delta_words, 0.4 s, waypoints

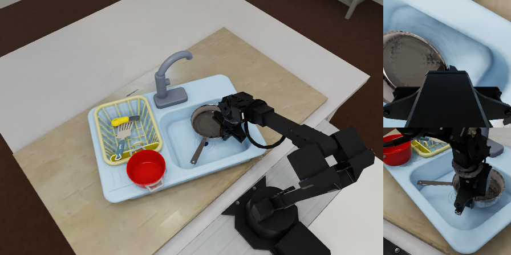R 90 669 426, -8 99 9, 71 12 -69, 6. Camera 736, 0 83 56, 100 0 0

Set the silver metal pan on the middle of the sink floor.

R down 16 near 1 tipnear 1 close 6
